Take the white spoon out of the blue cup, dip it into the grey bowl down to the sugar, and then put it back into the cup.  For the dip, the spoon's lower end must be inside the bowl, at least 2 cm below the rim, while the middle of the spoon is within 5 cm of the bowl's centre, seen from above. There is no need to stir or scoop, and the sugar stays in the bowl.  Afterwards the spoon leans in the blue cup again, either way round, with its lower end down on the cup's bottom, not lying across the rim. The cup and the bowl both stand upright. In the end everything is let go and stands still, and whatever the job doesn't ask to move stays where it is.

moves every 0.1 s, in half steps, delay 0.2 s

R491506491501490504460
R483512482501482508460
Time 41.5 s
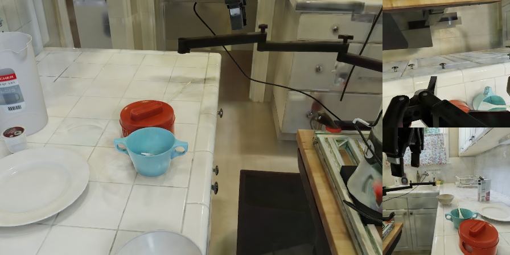C533 R526558421516596475480478405088e624471392

R469520468502468514460
R460528459502458518471
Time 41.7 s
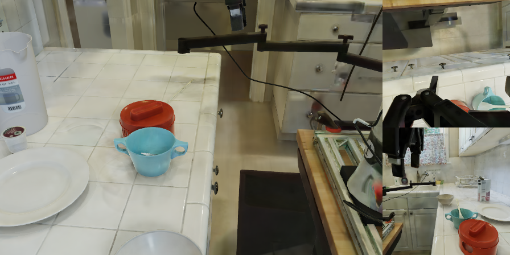C533 R525558421515596475483478404074e624471393

R455532454503452522481
R455532452503450522492
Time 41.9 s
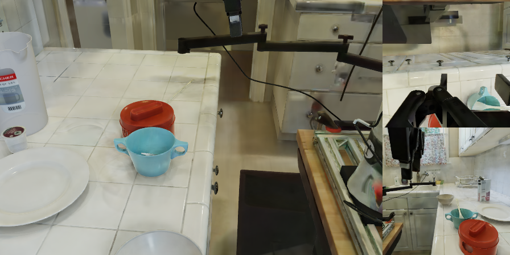C533 R523560418514596477493478403054e624471393

R455532452503448522500
R455532452503448522500
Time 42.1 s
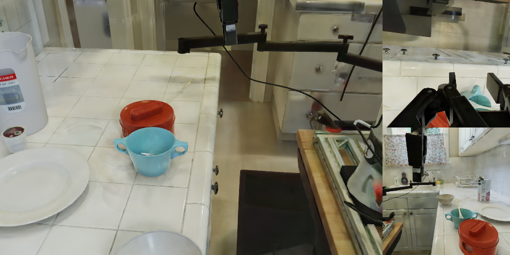C533 R519562414512597479506479402045e623471394

R453534452503446520500
R453534454505446520500
